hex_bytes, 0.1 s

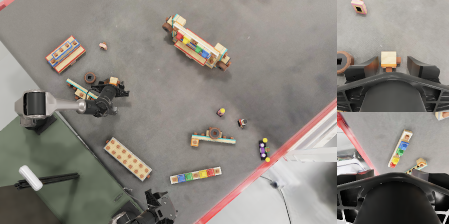R 3 1285 -162, 49 83 28, -49 -1 87, 71. L -239 1465 340, 13 76 63, 98 -1 -20, 61. Camera 1498, 0 99 14, 100 0 0

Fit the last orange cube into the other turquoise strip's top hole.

8008008008008008002997FA80081F8008008004B1
